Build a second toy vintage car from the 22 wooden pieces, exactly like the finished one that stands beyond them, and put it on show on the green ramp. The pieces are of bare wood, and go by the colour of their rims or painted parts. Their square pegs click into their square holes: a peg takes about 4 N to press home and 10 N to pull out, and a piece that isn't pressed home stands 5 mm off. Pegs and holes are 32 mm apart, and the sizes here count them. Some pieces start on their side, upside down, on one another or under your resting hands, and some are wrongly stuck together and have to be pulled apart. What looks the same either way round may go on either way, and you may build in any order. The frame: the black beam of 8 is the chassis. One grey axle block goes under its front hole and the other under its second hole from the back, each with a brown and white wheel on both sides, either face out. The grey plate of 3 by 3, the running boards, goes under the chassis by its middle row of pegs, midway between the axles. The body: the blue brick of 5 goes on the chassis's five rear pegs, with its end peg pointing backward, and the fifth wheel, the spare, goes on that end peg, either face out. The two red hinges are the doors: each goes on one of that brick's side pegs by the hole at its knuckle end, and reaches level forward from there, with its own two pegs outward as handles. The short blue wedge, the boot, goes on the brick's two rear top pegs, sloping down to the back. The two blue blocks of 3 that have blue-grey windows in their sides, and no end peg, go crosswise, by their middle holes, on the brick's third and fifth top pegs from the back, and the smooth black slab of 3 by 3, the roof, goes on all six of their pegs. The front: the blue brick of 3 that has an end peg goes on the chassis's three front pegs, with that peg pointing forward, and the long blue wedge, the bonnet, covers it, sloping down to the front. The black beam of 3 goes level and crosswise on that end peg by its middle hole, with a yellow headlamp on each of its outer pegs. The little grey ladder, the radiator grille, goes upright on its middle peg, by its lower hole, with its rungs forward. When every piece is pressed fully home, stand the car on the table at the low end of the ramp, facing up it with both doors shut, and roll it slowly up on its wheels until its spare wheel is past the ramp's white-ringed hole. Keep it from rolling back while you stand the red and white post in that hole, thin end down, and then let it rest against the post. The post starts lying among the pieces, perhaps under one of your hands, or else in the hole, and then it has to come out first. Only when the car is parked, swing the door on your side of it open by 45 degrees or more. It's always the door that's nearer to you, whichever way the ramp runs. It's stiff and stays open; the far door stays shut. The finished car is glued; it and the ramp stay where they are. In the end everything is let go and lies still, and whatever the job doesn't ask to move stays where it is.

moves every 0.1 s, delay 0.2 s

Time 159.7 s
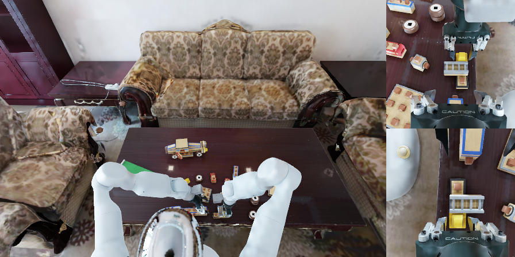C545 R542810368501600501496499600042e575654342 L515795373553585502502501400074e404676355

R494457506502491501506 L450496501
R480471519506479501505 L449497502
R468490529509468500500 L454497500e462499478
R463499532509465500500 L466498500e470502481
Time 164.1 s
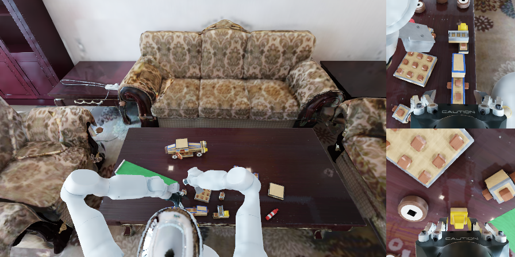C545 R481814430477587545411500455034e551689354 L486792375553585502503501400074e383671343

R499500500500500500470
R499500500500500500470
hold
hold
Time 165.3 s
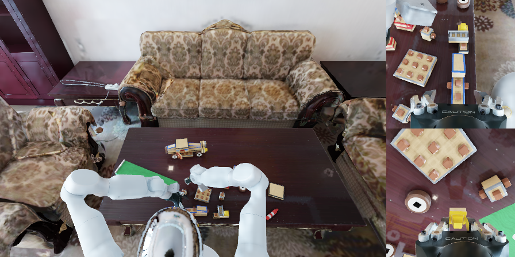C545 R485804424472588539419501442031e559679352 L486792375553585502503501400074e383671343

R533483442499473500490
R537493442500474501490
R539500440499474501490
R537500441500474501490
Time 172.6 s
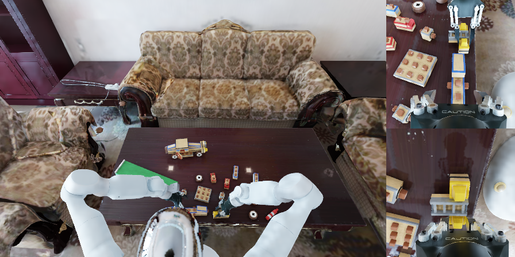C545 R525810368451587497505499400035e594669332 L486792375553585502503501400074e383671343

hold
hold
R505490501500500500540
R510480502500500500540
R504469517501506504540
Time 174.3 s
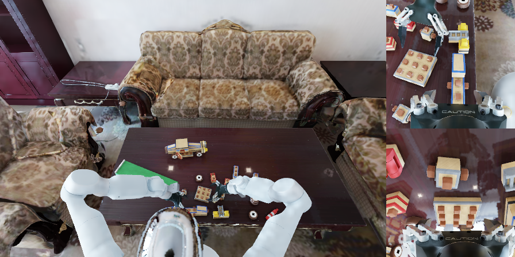C545 R514808402432571520472500404100e592684335 L486792375553585502503501400074e383671343

hold
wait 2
R497503501
R495506501499501500500
R494507501
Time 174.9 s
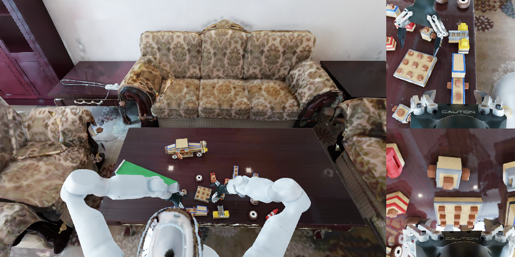C545 R513808402432571520472500404100e592685336 L486792375553585502503501400074e383671343

R497505501
R497505501
R496505502
R495506501
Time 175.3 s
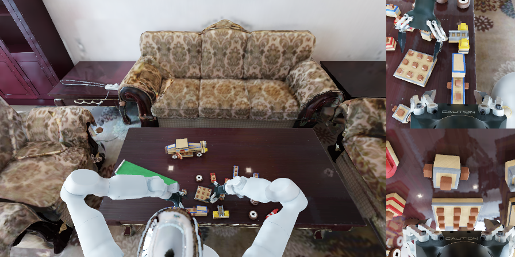C545 R511810402432571520471499404100e590687337 L486792375553585502503501400074e383671343

R497505502500501500500
R499503501
hold
hold
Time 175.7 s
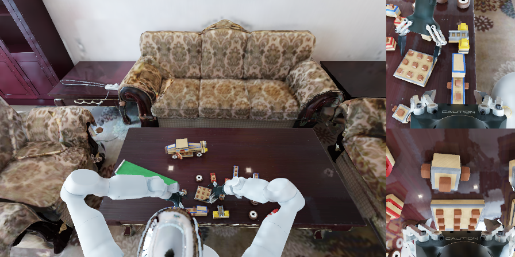C545 R510812403432571520471499404100e589688338 L486792375553585502503501400074e383671343

hold
R499501501
R497503501
R495505502
R495506502
R497504501
R498504501
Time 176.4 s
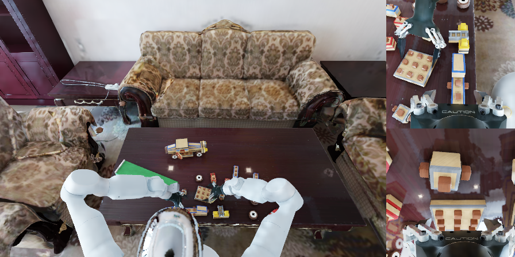C545 R508813403432571520471499404100e588690338 L486792375553585502503501400074e383671343

R496504502
R496503502
R497504502
R497505502
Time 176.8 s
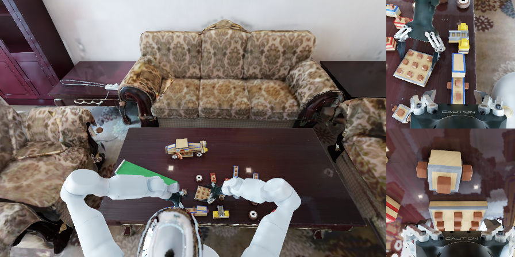C545 R507815404432571520471499404100e586691339 L486792375553585502503501400074e383671343

R497503500
R498501500501500500460
R500500501501500500460
R500500499500500500460
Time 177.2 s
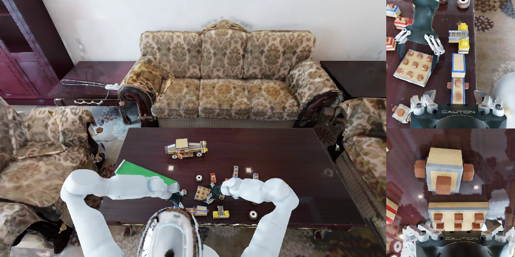C545 R506816404432571521470500405097e585692340 L486792375553585502503501400074e383671343

R500500499500500500460
R500500499500500500460
hold
hold
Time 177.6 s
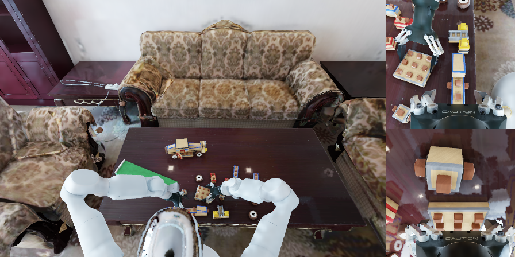C545 R506816404432571521470500405095e585691340 L486792375553585502503501400074e382671342

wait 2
R497489499 L488499498
R494477499 L477497496
R480461497500497500490 L460495494
R469452494500496500490 L450493491
R459447492501495501490 L443493490e458500455
R457447491501495501490 L443492488e459504451
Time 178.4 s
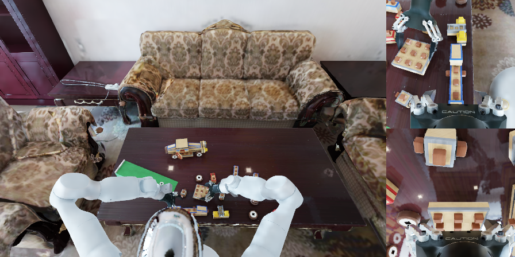C545 R502806403433572520472500404095e586685339 L473790373553585502502502400074e374669335

R450456489500495501490 L443491490
R443463488500495501490e487489508 L444491491
R438478485500495500490e480500513 L442493490
R436488485500495501490 L442492491e475515445
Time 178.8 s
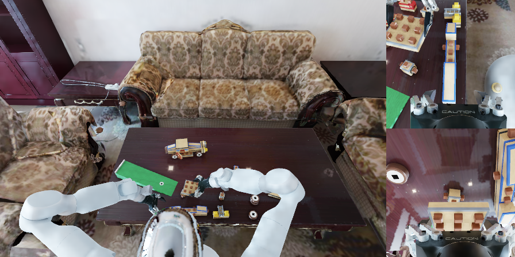C545 R484788400432571516478500403095e583674341 L449787369552585502502501400074e359670315

R434498482500495501490 L446493493e479519448
R436503484500495500490 L451492496
R439513485499495500490 L464493499
R442522489500496501490e461533514 L474496499
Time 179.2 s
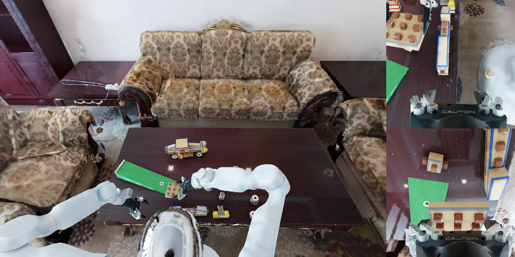C545 R458784393431571511484500401095e572677347 L426784364552585501502501400074e350674295

R450536490500496500490e463544510 L488499499
R455543491499496500490 L496500501
R463541494499497501490
R470536496500498501490
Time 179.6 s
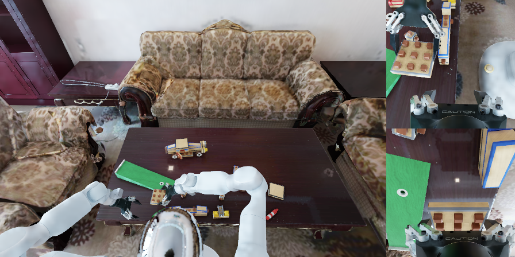C545 R435795388430571506491500400095e556689353 L417782363553585502503501400074e347677287

R483530499e485535495
R490524499e494532493
R495518501
R498515500
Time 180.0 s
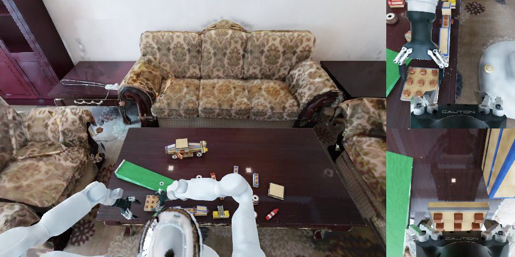C545 R425809386430571504495500400095e545702353 L417782363553585502503501400074e347677287

R498507500
R500503500e501507498
Re502505498
hold
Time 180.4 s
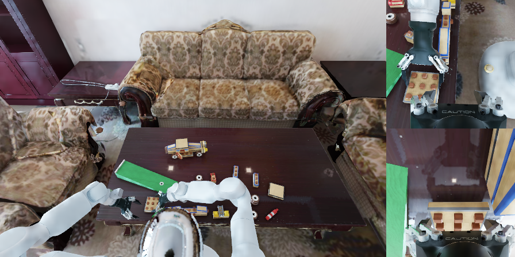C545 R424814386430571504494500400095e544707351 L417782363553585502503501400074e347677287

hold
hold
R499502500
R499505500
R499507499
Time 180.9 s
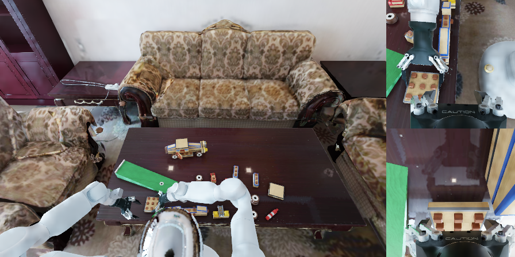C545 R424814386429571504494500400095e544709351 L417782363553585502503501400074e347677287

R499507498e501514495
R499504499e502512496
hold
hold
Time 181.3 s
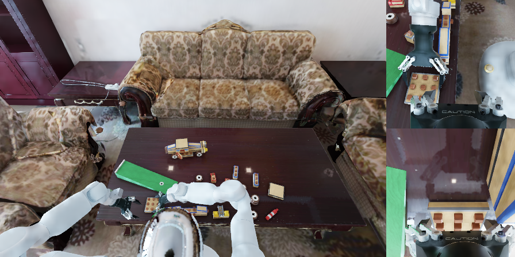C545 R424816386429571504494500400095e544711350 L417782363553585502503501400074e347677287

hold
hold
R500500500500499500514
R500500500500499500506
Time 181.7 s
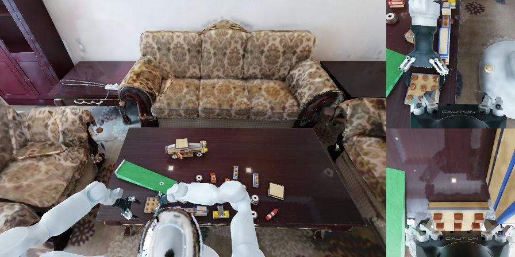C545 R423816386429571504494500400095e544712350 L417782363553585502503501400074e347677287

R500500501500500500505
hold
hold
hold
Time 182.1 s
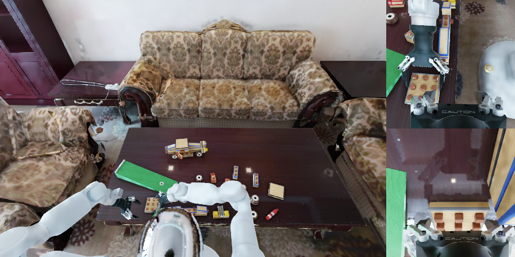C545 R424816386429571504495500400099e545712350 L417782363553585502503501400074e347677287

hold
R507493499
R515485499
R515472501
R510463500
R511452496e531482499 L507501501500500501475
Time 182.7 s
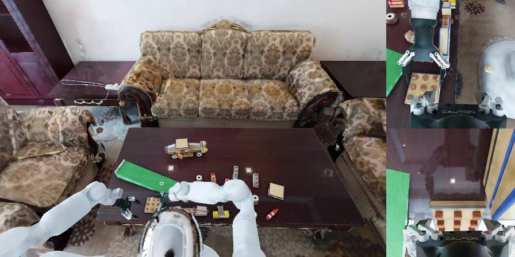C545 R428812386430571503495499400100e549709350 L417782363553585502503501400074e348677288

R517448494e537480496 L514502503500500502475
R534462489 L521503501500500503482
R548479483 L523503501499500503495
R558492480 L528502502499501503500
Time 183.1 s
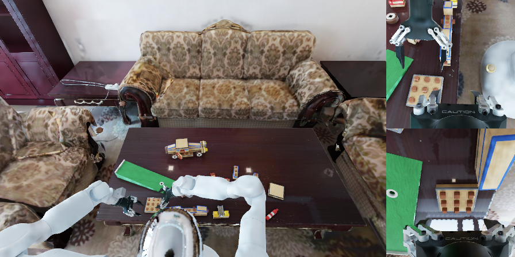C545 R435795385430571504494500400100e562701349 L420783365550586503503502400052e348675291

R557493479 L530503504500501505500
R556492480 L543505504499502506500
R557493481 L554506506499502507500e524495553
R557493481e546491463 L560506507500502509500e531499559
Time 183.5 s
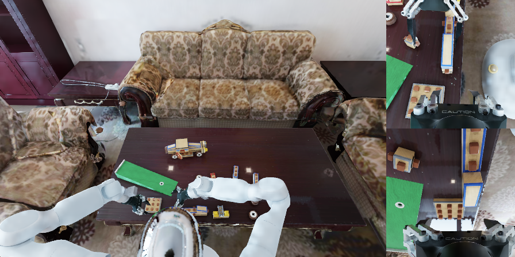C545 R455790380429571504494500400100e581695342 L430784366546589503504501400050e351672300

R557493481e544492460 L562506507499502508500
R551492483 L559506506499502508500
R547493485 L552507508500501508500
R535495489 L540508506500501505500
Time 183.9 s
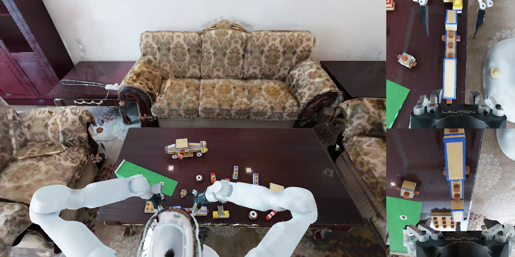C545 R482787372429571504495500400100e601689326 L456788370533594501502500400050e366669326

R525497492 L528510505500501503500e536493529
R511498495 L514514503e528491520
R504500498 L506516502
L500511501
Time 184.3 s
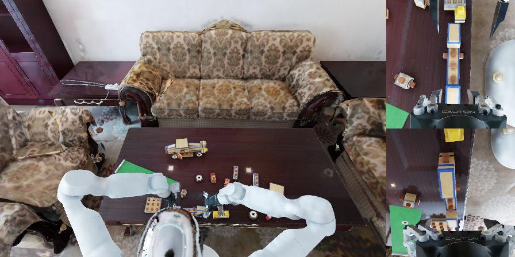C545 R495786368429571504494500400100e609686316 L471791372527596500501500400050e381669342

L500504499e505498503
Le503496502
hold
hold
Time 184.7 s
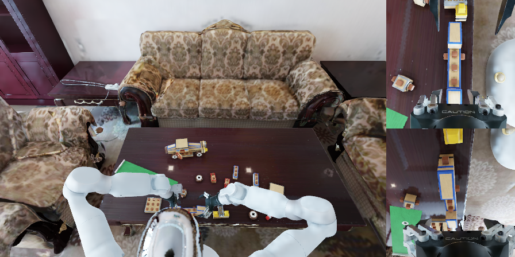C545 R496786368429571504494500400100e609686316 L472795373526597500501500400050e385669344

hold
L502509499
L504518499500501501500
L505523498e522502514
L505523501e524499514
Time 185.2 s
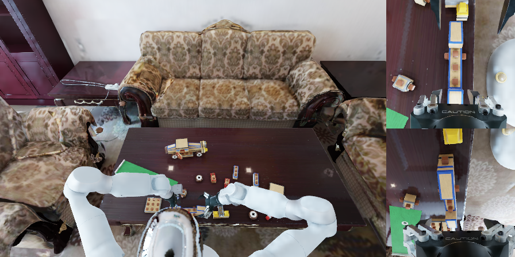C545 R496786367429571504495500400100e609686316 L473797373526597500501500400050e387669345

L500514501
L501512501
L503514500e515500508
L504514499e518498509
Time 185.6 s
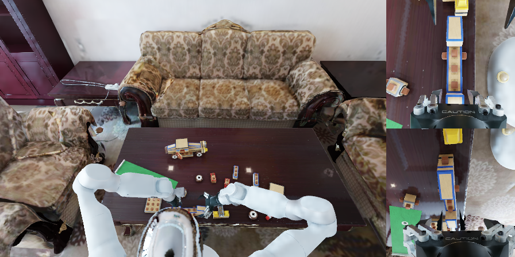C545 R496786367429571504495500400100e609686316 L474804373525597500500500400050e394670349

L500509501
L500507501
L501508499
L502508499e514497505
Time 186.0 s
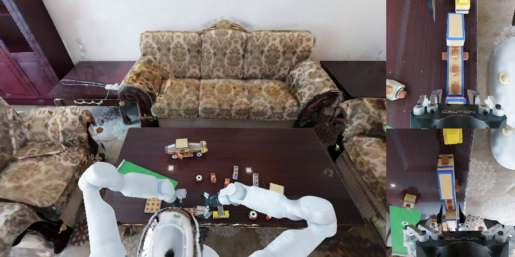C545 R496786367429571504495500400100e609686316 L476808373525597500500500400050e398670352

L502508500e516495506
L500507501
L499506501
L500503500499499500460
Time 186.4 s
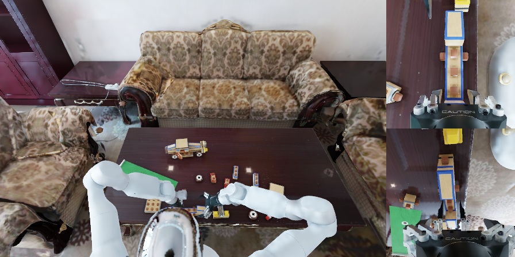C545 R496786367429571504495500400100e609686316 L477812372525597500500500400050e402670353

L500501499499500500460e505498501
L500501500500500500461e504497501
L500501499500500501470
L500500499500500500470
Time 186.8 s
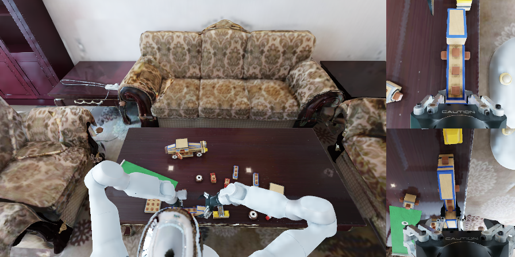C545 R496786367429571504495500400100e609686316 L476813373525597500501500400031e403670354

L500500500500500500470
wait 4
R509500500 L499489499
R518500499 L499478499
R528500500 L485471495
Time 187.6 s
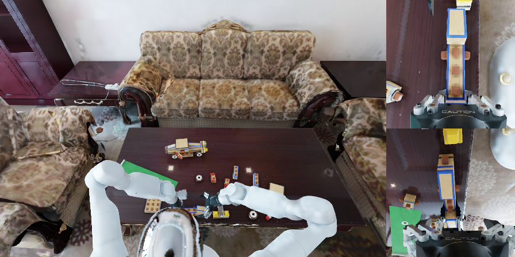C545 R496785367429571503495500400100e610686315 L476812372525597500501500400031e403669353

R533500500 L471470489
R528501501 L456471481500501500490
R520501501 L451471477e460468465
R510500501 L448471476
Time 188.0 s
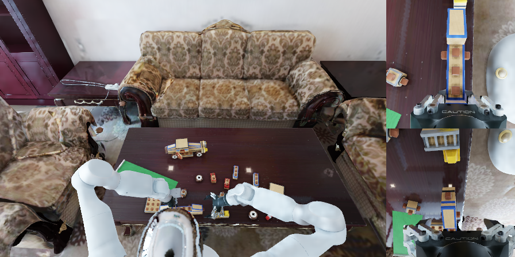C545 R507785366429571503495500400100e613684309 L467801370524597500500500400031e394659347

R504500502 L448471476499501499490
L449471478
L448472480500501500490
L449478489e464493446
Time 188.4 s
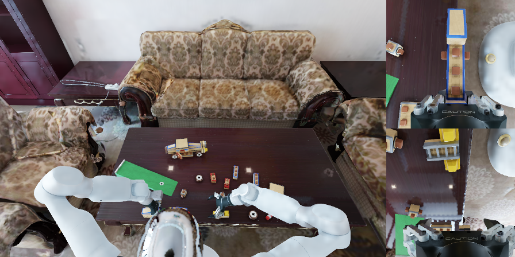C545 R510785366429571504495500400100e615684306 L444789361525597500498500400031e378648329

L450483496e469501452
L459489505500500499490
L466494510
L472506524
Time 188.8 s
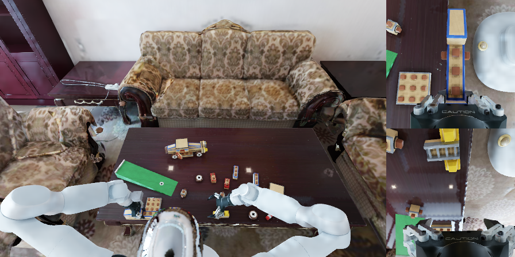C545 R511785367429571504495500400100e615684306 L423781357525597498497499400031e365644311

L474516538501500500490
L493526547
L511531551501501500490
L519529546e521528546
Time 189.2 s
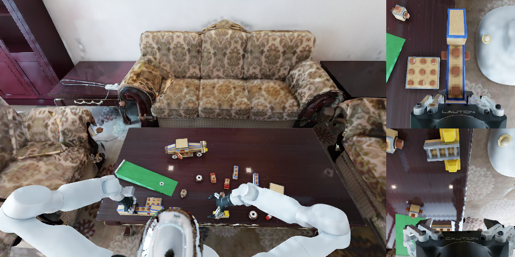C545 R511785367429571504495500400100e615684306 L413786367525597498496499400031e365648313

L515526543e519527536
L511522529
L507518519
L502515510
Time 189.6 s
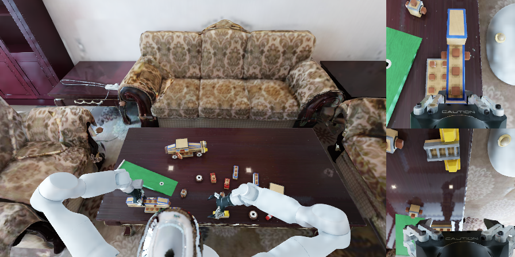C545 R511785367429571504495500400100e615684306 L419798382525597498495499400031e373657331

L502513506
L502506503
L502500503
L502498503
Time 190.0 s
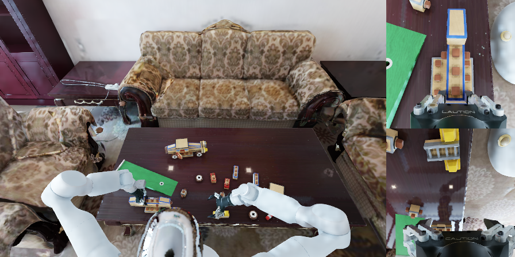C545 R511785367429571504495500400100e615684306 L420805385525597498495499400031e376662335

L502498503
L502498502
L502498502
L502499502
L501499502
hold
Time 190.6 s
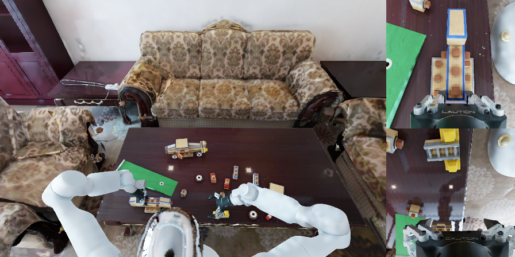C545 R511785367429571504495500400100e615684306 L420805386525597498495499400031e376662336

hold
hold
L505499500
L509499500
L510499500
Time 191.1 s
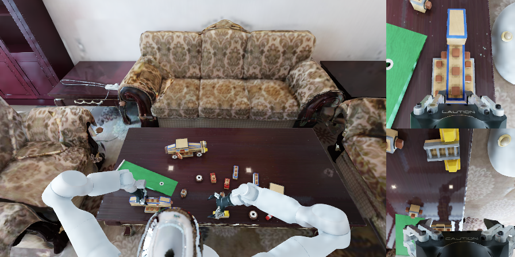C545 R511785367429571504495500400100e615684306 L420805386526597498495500400031e376662336

L509500499
L505500499
L506501499
L507502499
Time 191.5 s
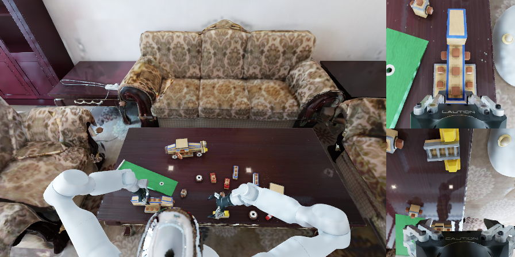C545 R511785367429571504495500400100e615684306 L424804387526597499495500400031e377662337

L508502498500500499490
L504501498
L501501498
hold
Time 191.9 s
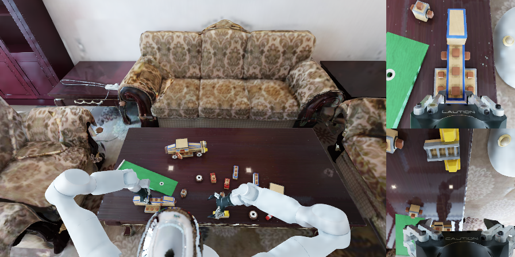C545 R511785367429571504495500400100e615684306 L426804387526597499495500400031e378662337

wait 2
L500501498
L500501498499499500490
L500503498
L499504499
L499503501
L499503502
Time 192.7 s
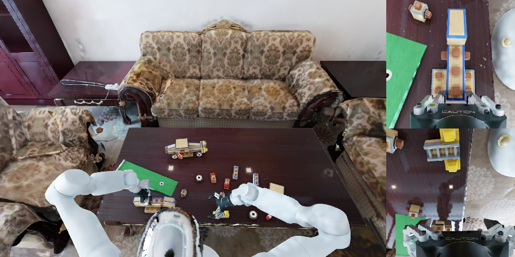C545 R511785367429571504495500400100e615684306 L427805385527596498496499400031e378663337

L499503501
L499504500
L499504499
L499503498
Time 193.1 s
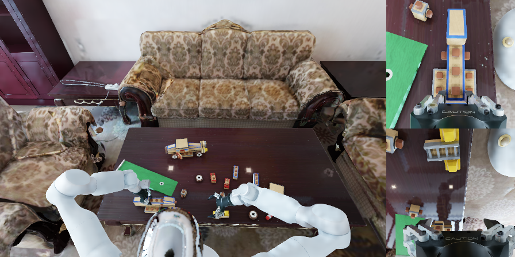C545 R511785367429571504495500400100e615684306 L427806386527596499496500400031e378663338

L498503498
L498503498
L499503498
L499503498
L498503498
L498503498
L499502499
L500500499
L499498498
L497497497500500499490
L498497498
L497499499
hold
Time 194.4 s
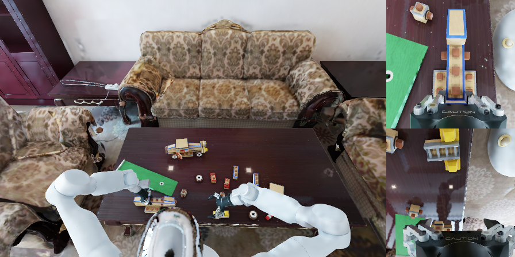C545 R511785367429571504495500400100e615684306 L427805386528596499496500400031e378663337

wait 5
L500501500
L500502500501501500490
L499503499
L500503498
L500503499
